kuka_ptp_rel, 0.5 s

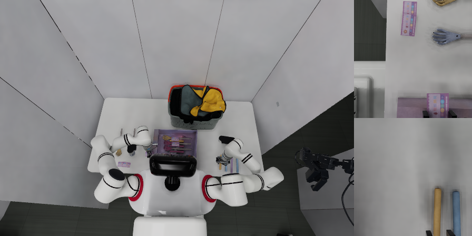R joints 12 80 -115 -109 -127 -89 225, 211 -306 59, 0 1 -100, -11 -99 -1, 25. L joints -45 -93 126 106 122 100 18, 248 155 106, -1 0 -100, 100 2 -1, 32. Camera -104 -16 1292, 46 1 -89, 2 -100 0

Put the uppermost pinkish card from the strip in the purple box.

R: PTP_REL {A1 -1.23, A2 2.38, A3 -1.74, A4 3.31, A5 -3.49, A6 2.81, A7 -0.70}
R: GRIP(25.1)
L: PTP_REL {A1 -24.32, A2 -18.62, A3 -1.86, A4 -36.61, A5 1.94, A6 -7.20, A7 3.72}
L: GRIP(21.7)
